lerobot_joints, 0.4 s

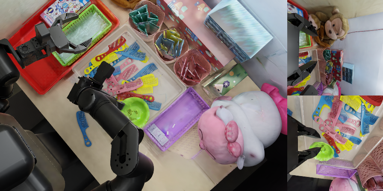R joints -106 -9 121 -109 -170 9 -83, 363 -44 68, 25 -40 -88, 25 -85 46, 37. L joints 3 9 9 -158 16 77 -4, 469 221 226, 94 -17 -29, -17 -98 1, 94. Camera 400 -159 1262, 5 6 -100, 76 -66 0
{"right_j1.pos": -106.2, "right_j2.pos": -9.0, "right_j3.pos": 121.2, "right_j4.pos": -108.6, "right_j5.pos": -169.7, "right_j6.pos": 8.6, "right_j7.pos": -83.2, "right_grip.pos": 39, "left_j1.pos": 2.8, "left_j2.pos": 8.5, "left_j3.pos": 9.4, "left_j4.pos": -157.6, "left_j5.pos": 16.4, "left_j6.pos": 77.0, "left_j7.pos": -3.9, "left_grip.pos": 100}

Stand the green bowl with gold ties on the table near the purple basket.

{"right_j1.pos": -103.5, "right_j2.pos": -9.5, "right_j3.pos": 122.9, "right_j4.pos": -106.7, "right_j5.pos": -166.2, "right_j6.pos": 9.6, "right_j7.pos": -81.8, "right_grip.pos": 33, "left_j1.pos": 2.8, "left_j2.pos": 8.5, "left_j3.pos": 9.4, "left_j4.pos": -157.6, "left_j5.pos": 16.4, "left_j6.pos": 77.0, "left_j7.pos": -3.9, "left_grip.pos": 100}
